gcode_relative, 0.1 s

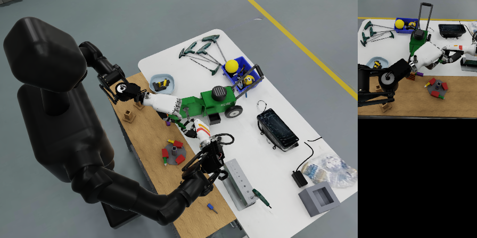R 386 -75 212, -56 78 -29, 82 57 -4, 10, tips -40 132 182, -45 167 202, -47 126 145, -65 132 133, -87 137 128. L 369 -60 246, 17 -66 -73, 58 -54 61, 11, tips 36 113 196, 39 161 207, 41 119 149, 61 124 139, 84 127 136. Camera 92 -569 1270, 24 44 -86, 87 -49 0

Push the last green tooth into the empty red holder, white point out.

T1 G91 G1 X0.0 Y0.0 Z0.0 A-0.1 B0.1 C0.0 S0.0
T2 G91 G1 X0.0 Y0.0 Z0.0 A0.2 B0.3 C0.0 S29.2
